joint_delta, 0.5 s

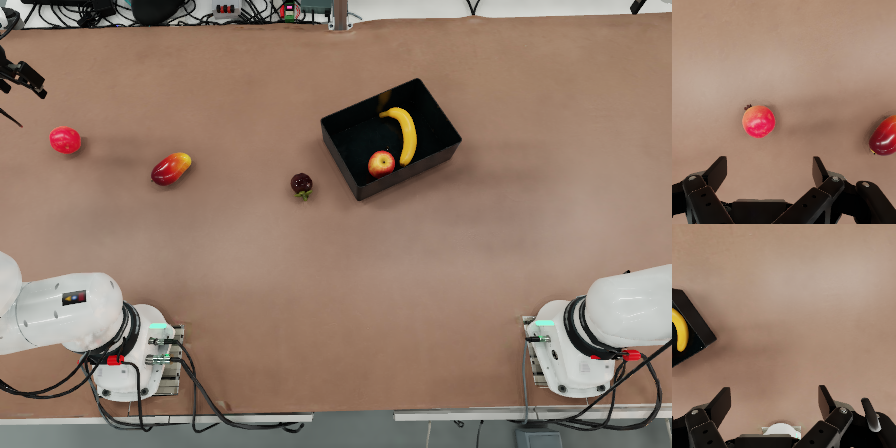R joints -2 0 -4 -89 0 84 -2, 528 -577 460, -11 0 -99, -5 -100 1, 89. L joints 11 8 12 -112 -1 120 35, 534 768 250, -1 1 -100, -19 -98 -1, 90. Camera -95 22 1034, 34 1 -94, -1 -100 -1

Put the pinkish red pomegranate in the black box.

L550651499508445638612500
